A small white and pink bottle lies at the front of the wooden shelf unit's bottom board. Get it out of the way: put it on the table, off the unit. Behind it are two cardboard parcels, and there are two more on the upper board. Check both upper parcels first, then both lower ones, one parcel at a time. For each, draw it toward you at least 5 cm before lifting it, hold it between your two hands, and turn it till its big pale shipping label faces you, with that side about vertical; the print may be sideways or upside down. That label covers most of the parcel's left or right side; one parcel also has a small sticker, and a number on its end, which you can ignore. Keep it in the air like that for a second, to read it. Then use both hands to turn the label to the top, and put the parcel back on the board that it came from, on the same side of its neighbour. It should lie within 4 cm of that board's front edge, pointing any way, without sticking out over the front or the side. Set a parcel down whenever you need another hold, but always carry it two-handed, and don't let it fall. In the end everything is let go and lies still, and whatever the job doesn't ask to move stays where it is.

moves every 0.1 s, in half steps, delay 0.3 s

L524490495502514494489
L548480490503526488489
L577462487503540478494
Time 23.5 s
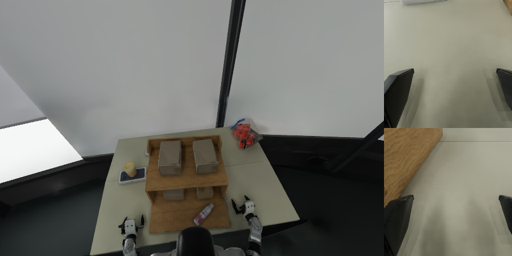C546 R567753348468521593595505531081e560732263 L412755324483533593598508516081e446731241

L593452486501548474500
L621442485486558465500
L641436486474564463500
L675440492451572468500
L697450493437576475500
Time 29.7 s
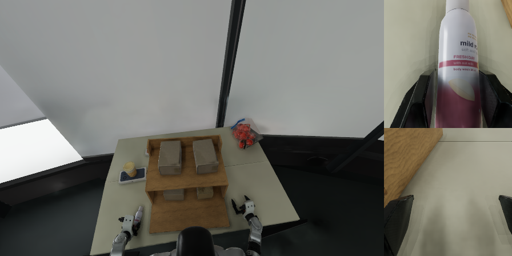C546 R567753348468521593595505531081e560732263 L417758318511570571599497487037e425709243

L490498496
L490498498
L492498500
L494498500
L496498500
hold
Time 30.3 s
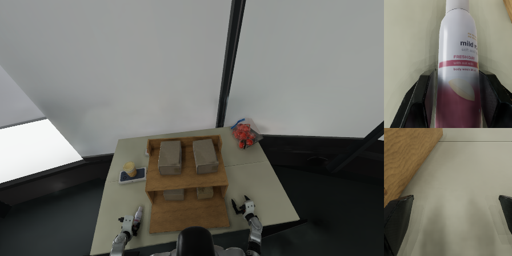C546 R567753348468521593595505531081e560732263 L416758318510570571599498488037e425709243

hold
hold
hold
L502500500500500500527
L500500500500500500527
L502500500500500500518
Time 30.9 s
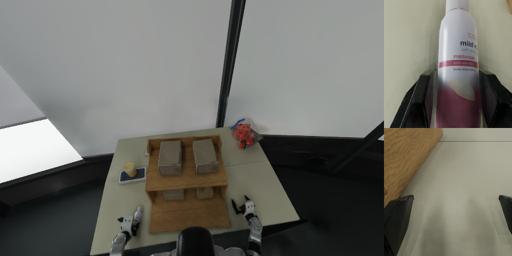C546 R567753348468521593595505531081e560732263 L416758318510570571599498488037e425709243

hold
R506504502498502502500 L498484492
R512510505498502506500 L495468482496498500500
R512508505498502506500 L495450480
R510502504 L499444486
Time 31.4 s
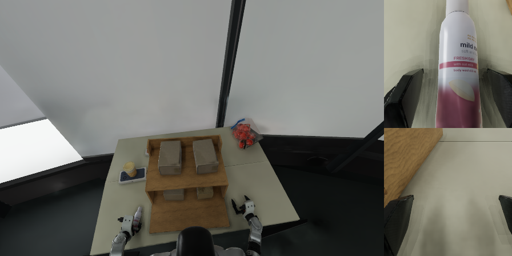C546 R568753348468521593595505531081e560732263 L415757318509570571599499488062e425708242

R484478493506496490460 L510434504512506497460
R459458486513490479460 L521432519520514499460
R415424470524478461460 L538420540534524500460
R384402461530470451460 L552412552544532502472
R356378458538464452465 L556410553548534502487
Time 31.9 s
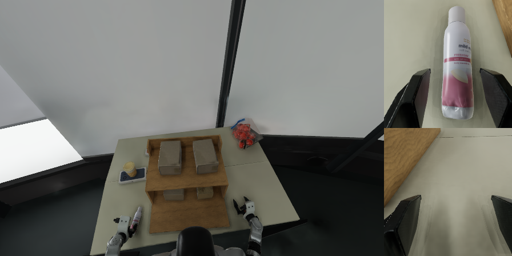C546 R567753346468521592595502532047e560731261 L416745315511569572599500486028e425703239

R342366459542462456484 L554410548548534504500
R333356479556456464500 L558404541550536506500
R332352499565450471500 L562396537554538508500
R339354511567448479500 L565388533560538509500
R347358511565450483500 L567386531562538509500
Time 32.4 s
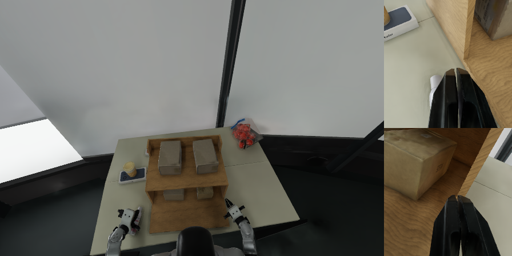C546 R537727338450509586577461549000e559730255 L428725326531541586592510462000e425706241

R366398532535468476500 L558402541554534508500
R383436557508486466500 L548418554544528510500
R411476562486504461500 L531446561532520507500
R435496555480514461500 L521472563522516505500
R454508546482520463500 L513492563512512505500
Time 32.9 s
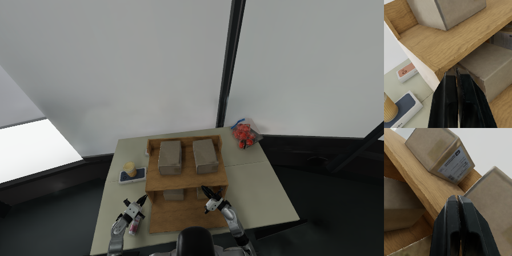C546 R503696344424489564551428547000e558729279 L442700336553505584577538449000e423710251

R462504540488522465500 L513498563508510504500
R470504539491520468500 L513502559506508504500
R474502539493520470500 L513500557506508504500
R487502527495514482500 L508506536502506504500
R497502518498510492500 L503510516
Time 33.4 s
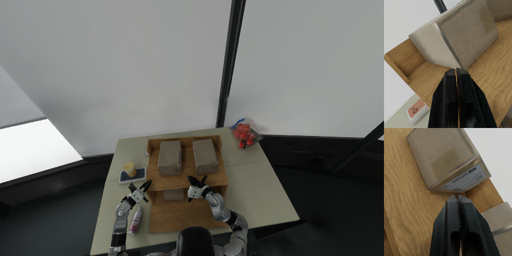C546 R489693353430515570533420550000e552717303 L446693350561495579570549449000e422711268

R506498510 L502508504
R504490508 L506500500
R504488506 L506498500
R504486508 L506496500
R504488506 L506496500
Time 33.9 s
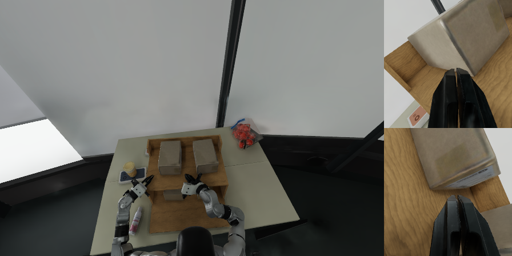C546 R487695355435523572528419551000e548711308 L447694354563496578568550447000e423711274

R502490504 L504496500
R502494502
R502494502
hold
hold
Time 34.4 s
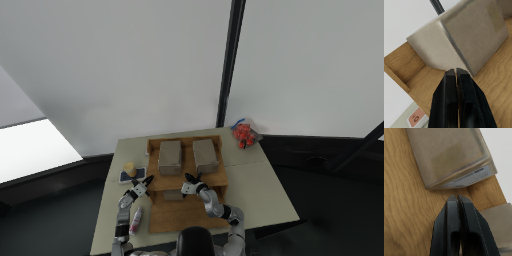C546 R488694356436522574529418550000e548710308 L447694354563495577568551447000e423711275

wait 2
R493502514504502492500 L501500516501494512500
R489502530509504482500 L505502532503488524500
R484508551511504472500 L503510556504480548500
R481514565514504467500 L501516572503476560500
R489514564509504472500 L497520570501480560500
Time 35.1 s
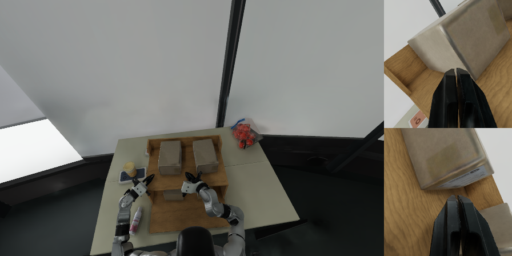C546 R487693359438522575527416547000e547708309 L449692356562497578566556450000e424709277

R494512552505504478500 L493526558500486550500
R483508527501500488500 L502526534497494532500
R469504511500494496500 L519522515497500520500
R458502488500484500500 L532510499500510510500
R453498474500476502500 L540500494502518506500
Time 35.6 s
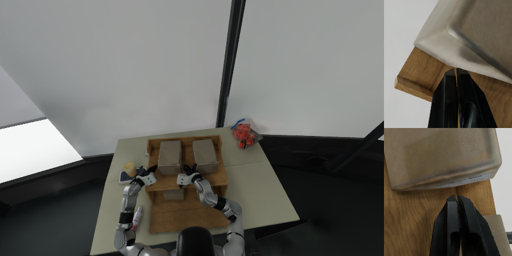C546 R484694370444528578512409541000e544703312 L451693369552514584546579459000e425704286

R454496456500472502500 L527498485502522506500
R453498442500470504500 L515500475502522510500
R444498419500462502500 L500500462501526512500
R438498403498458502500 L488500455499530512500
R431498385498452500500 L475498443502534502500
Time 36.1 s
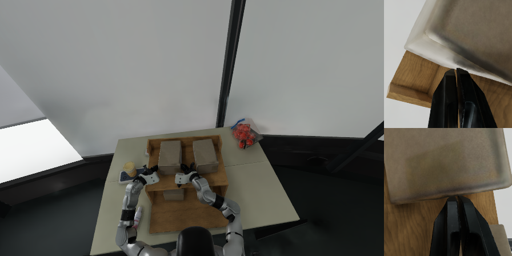C546 R481695369440527576511409541000e542702313 L452695369555518582539581456000e426703287

R428498373498450498500 L463498432504534494500
R426498371500450496500 L461494430505530484500
R426500373500452494500 L463494434503524478500
R431500387500456494500 L470492449501514478500
R434498399502462496500 L478492463501510480500
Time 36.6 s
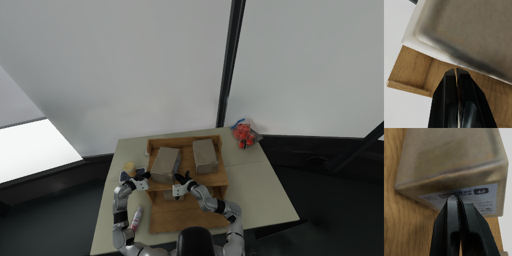C546 R471695350424528558499410543000e543704312 L443696357568520570531580448000e425702285

R447500422502470496500 L489490475501508484500
R455500434500476498500 L495492482501506488500
R472502459500484498500 L505498488500508494500
R483500475500490500500 L510500490500508500500
R491498488500494500500 L512500493502508504500
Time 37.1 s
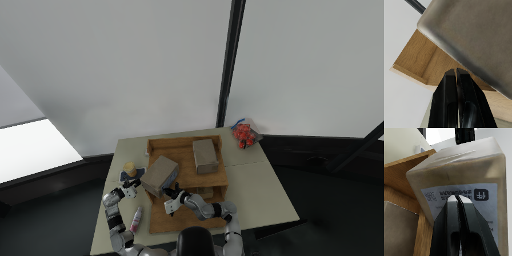C546 R460694333414531541487410541000e539703313 L436695350572510568541573446000e424703283

R491498488 L514500495502508504500
R492498490 L512500495502508504500
R492498492 L512502495502506504500
R492498492 L512504495502506504500
R492498492 L514502495502506504500
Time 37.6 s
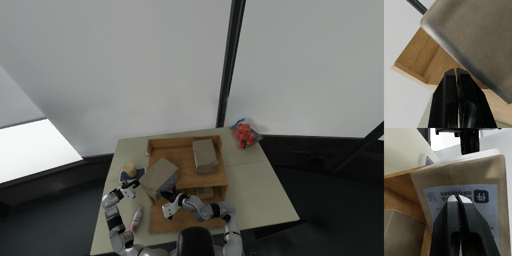C546 R458695330413532537484410541000e537703313 L435694350573508568543572445000e424703283

R492498492 L512500495502508504500
R494498492 L512502495500508504500
R494498492 L512502495500508504500
R494498494 L512504495500506504500
R494498494 L512504495500506504500
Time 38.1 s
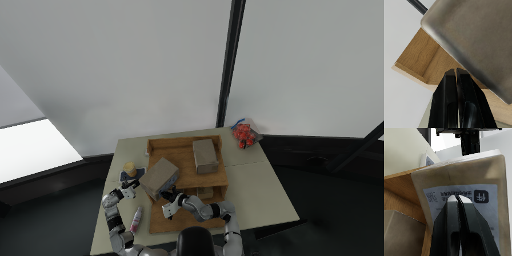C546 R458695330413532537484410541000e537703313 L435694350573508568543572446000e424703283

R496498498504496500500 L504502498490504492500
R498500504508496496500 L494502504477502479500
R504500496510494496500 L488500509473500473500
R512500491510496496500 L481502515473498475500
R530502505512498491500 L474504503492490496500
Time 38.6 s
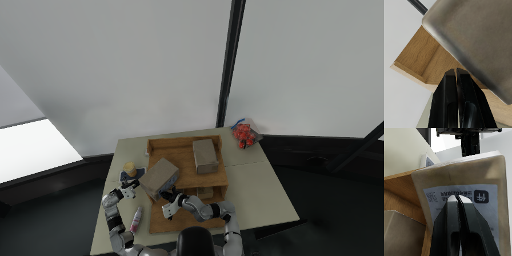C546 R458695329412532536483410540000e537703313 L435694350573508568545569443000e424703283

R541506522513498487500 L468510491507482514500
R567504559517498477500 L471502473532480541500
R582496582517498473500 L476484465551482558500
R594484600509500470500 L488476455555492567500
R590472600501498474500 L500472452551502566500
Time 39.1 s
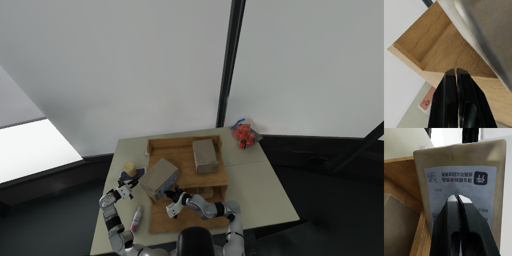C546 R465695334415535539474407527000e545699313 L429696349567509574551566445000e423702281

R570468587495500484500 L508476458540506552500
R553472572492502490500 L512484466530506541500
R517482559490504494500 L519492471525506533500
R492490554488506495500 L525496471525506531500
R463510558486508495500 L542502466530506537500
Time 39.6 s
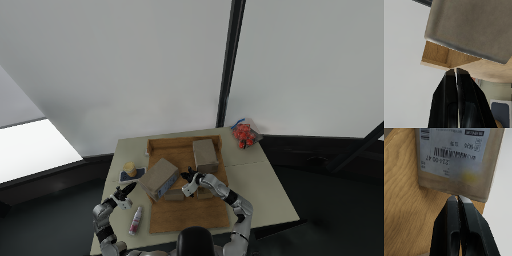C546 R483690355424549543457413524000e551691312 L429693340562511578517595474000e420701272

R453526570486512493500 L554500462540504544500
R459534562490514496500 L553498470540500540500
R478534549496514498500 L541492482537496534500
R493522528498510500500 L518492493521494521500
R497506512 L504496498508496510500
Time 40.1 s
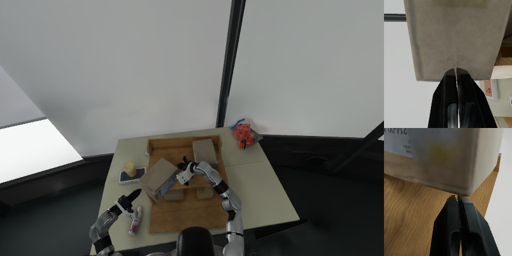C546 R473691368428555542455417532000e539685315 L439695333563509577491599496000e420704264

R500496502 L494500502
R498494498 L494504502
R498494498 L494504502
R498496498 L496504500
R498496498 L496502500
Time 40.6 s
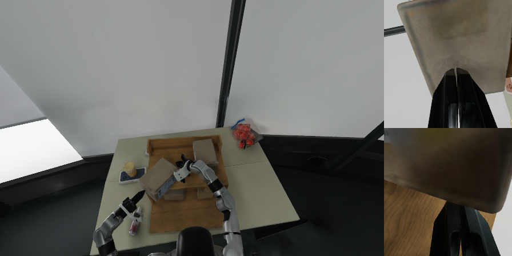C546 R473695371430556545456417535000e533685315 L441694332561507579482598506000e421709261

R498496498
R498496498
hold
hold
hold
